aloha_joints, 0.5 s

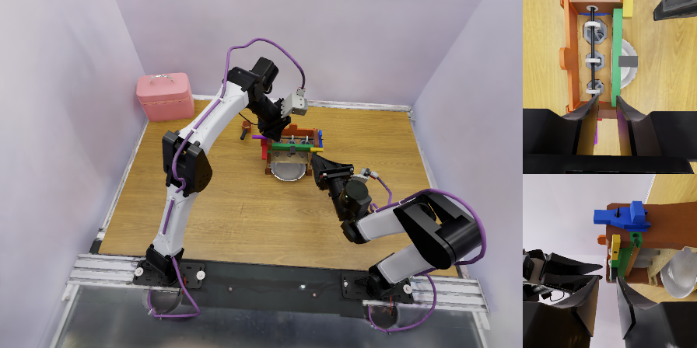R joints 32 88 14 75 20 87, 336 -119 159, 98 21 1, 2 -3 -100, 25. L joints -29 129 136 -72 34 52, 403 4 190, 4 -65 -76, -100 -3 -2, 23. Camera -171 36 843, 54 2 -84, 6 -100 2
[-0.502, 2.248, 2.374, -1.257, 0.591, 0.901, 0.26, 0.561, 1.537, 0.248, 1.307, 0.347, 1.524, 0.29]

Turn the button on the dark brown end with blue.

[-0.374, 2.062, 2.213, -1.212, 0.654, 0.852, 0.25, 0.672, 1.469, 0.324, 0.991, 0.516, 1.269, 0.30]
